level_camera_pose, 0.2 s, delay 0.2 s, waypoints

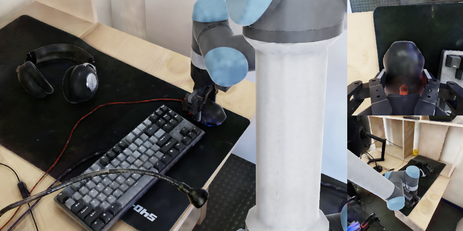R 76 824 812, 0 100 1, -59 0 -81, 57. Camera 852, 0 72 69, 100 0 0
R519706453500600501441500419057

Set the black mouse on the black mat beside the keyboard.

R519707452500600500441500419078
